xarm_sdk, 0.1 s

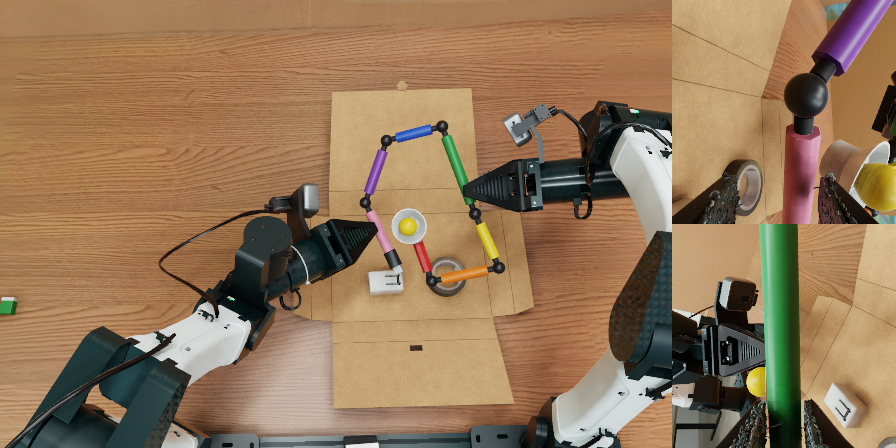R 335 -155 187, 8 94 -34, 40 -35 -85, 13. L 300 -7 123, 48 -82 -32, -7 -40 92, 33. Camera 20 33 895, 36 0 -93, -3 -100 -1
right.set_servo_cartesian([334.7, -155.2, 187.0, -112.0, -23.5, 4.4])
right.set_gripper_position(126)
left.set_servo_cartesian([300.0, -7.1, 122.9, 109.1, -14.2, 25.7])
left.set_gripper_position(308)

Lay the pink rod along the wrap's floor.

right.set_servo_cartesian([332.5, -152.7, 185.6, -111.8, -23.0, 4.5])
right.set_gripper_position(0)
left.set_servo_cartesian([286.3, 5.8, 133.4, 108.2, -15.9, 23.7])
left.set_gripper_position(316)
